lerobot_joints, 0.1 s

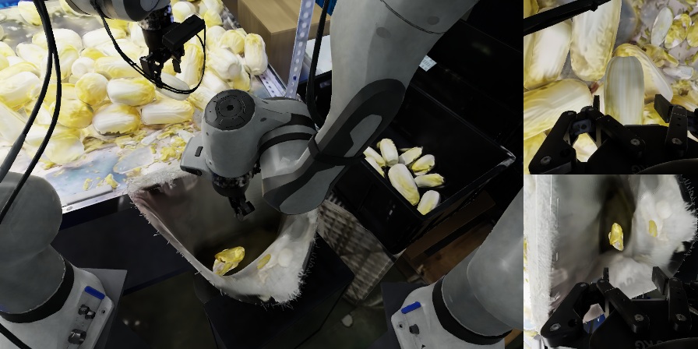R joints 35 13 24 -145 -45 160 -24, 228 60 64, 20 6 -98, -79 -58 -19, 62. L joints 5 24 -15 -114 8 138 -77, 601 268 113, 0 0 -100, -89 46 0, 76. Camera -194 -10 710, 62 0 -79, 4 -100 2
{"right_j1.pos": 35.4, "right_j2.pos": 13.1, "right_j3.pos": 24.4, "right_j4.pos": -144.6, "right_j5.pos": -44.7, "right_j6.pos": 160.2, "right_j7.pos": -24.4, "right_grip.pos": 71, "left_j1.pos": 5.0, "left_j2.pos": 24.4, "left_j3.pos": -14.6, "left_j4.pos": -114.4, "left_j5.pos": 8.4, "left_j6.pos": 137.8, "left_j7.pos": -76.6, "left_grip.pos": 87}

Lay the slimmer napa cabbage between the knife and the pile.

{"right_j1.pos": 35.4, "right_j2.pos": 13.1, "right_j3.pos": 24.4, "right_j4.pos": -144.6, "right_j5.pos": -44.7, "right_j6.pos": 160.2, "right_j7.pos": -24.4, "right_grip.pos": 70, "left_j1.pos": 4.7, "left_j2.pos": 25.5, "left_j3.pos": -14.2, "left_j4.pos": -114.1, "left_j5.pos": 8.9, "left_j6.pos": 138.7, "left_j7.pos": -76.9, "left_grip.pos": 87}
